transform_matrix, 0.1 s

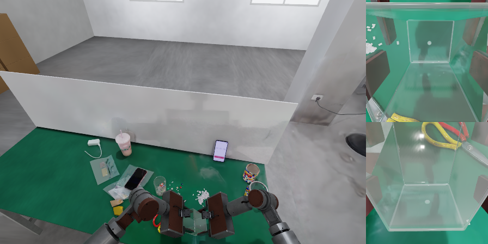R 346 -76 104, 0 63 -78, 100 1 0, 83. L 347 -31 125, 1 -63 -78, -100 -2 0, 73. Base. Camera 59 -2 950, 75 0 -66, 0 -100 0
right matrix: -0.007 1.000 -0.003 0.346 0.776 0.007 0.631 -0.076 0.631 0.002 -0.776 0.104; gripper: 0.083
left matrix: 0.012 -1.000 0.014 0.347 -0.778 -0.018 -0.628 -0.031 0.628 -0.003 -0.778 0.125; gripper: 0.073
base: 0.000 0.000 0.000

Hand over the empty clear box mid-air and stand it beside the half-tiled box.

right matrix: -0.008 1.000 -0.002 0.346 0.776 0.008 0.630 -0.075 0.630 0.003 -0.776 0.102; gripper: 0.077
left matrix: 0.012 -1.000 0.013 0.346 -0.778 -0.018 -0.628 -0.031 0.628 -0.003 -0.778 0.124; gripper: 0.031
